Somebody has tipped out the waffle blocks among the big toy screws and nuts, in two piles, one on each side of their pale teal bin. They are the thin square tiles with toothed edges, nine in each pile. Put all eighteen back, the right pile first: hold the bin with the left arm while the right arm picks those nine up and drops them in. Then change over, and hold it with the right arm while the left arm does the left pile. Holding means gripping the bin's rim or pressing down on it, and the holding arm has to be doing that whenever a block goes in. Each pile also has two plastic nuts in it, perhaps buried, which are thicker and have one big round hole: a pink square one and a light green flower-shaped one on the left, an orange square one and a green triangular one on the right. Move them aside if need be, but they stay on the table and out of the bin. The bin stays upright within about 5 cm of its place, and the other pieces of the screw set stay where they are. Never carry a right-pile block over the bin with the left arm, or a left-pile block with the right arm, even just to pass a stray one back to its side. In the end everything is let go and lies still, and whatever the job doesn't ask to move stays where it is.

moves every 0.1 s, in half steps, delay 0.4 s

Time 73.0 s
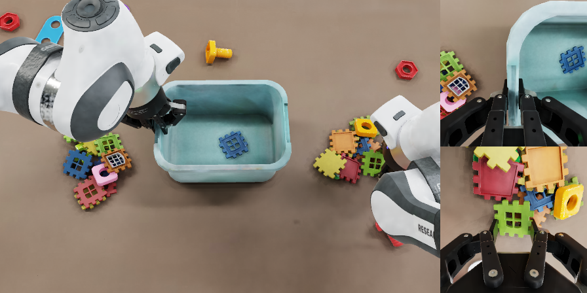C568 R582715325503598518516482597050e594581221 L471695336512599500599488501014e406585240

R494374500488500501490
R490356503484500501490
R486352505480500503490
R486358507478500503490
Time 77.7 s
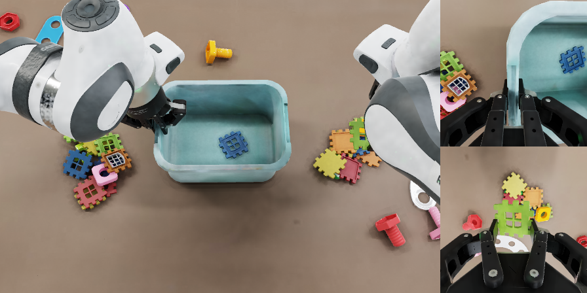C568 R563674323501600500504500600050e593580210 L471695336512599500599488501014e406585240

R391518545498484500490
R389518545498484502490
R389518545498484502490
R390518543498486502490
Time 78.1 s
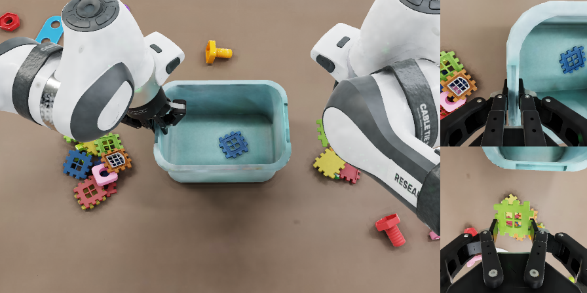C568 R549676326501600500495500600050e590581216 L471695336512599500599488501014e406585240

R388518543498486500490
R388520541496484500490
R388522539496484500490
R396542537494488500490
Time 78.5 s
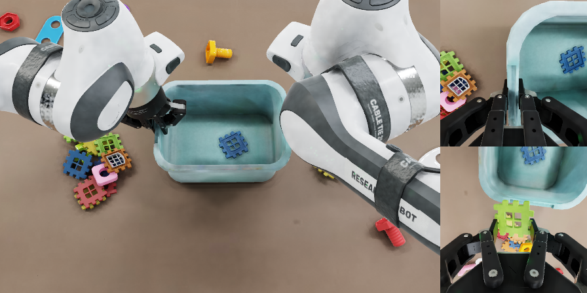C568 R534677329501600501486499599050e587582223 L471695336512599500599488501014e406585240

R406562534494490500490
R418572531494494500490
R438588530494496502490
R454600529
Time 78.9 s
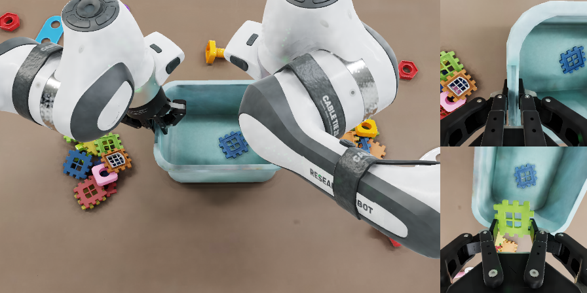C568 R520678331501600502477498597050e583585230 L471695336512599500599488501014e406585240

R468606526
R477588523
R481570517
R485544511500502502520
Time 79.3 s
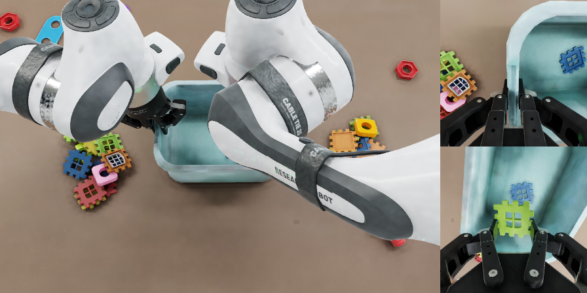C568 R511687333502600500473500596050e578589238 L471695336512599500599488501014e406585240

R487528509500502502520
R487474509500502502520
R487428509500502502511
R508394503500494506500
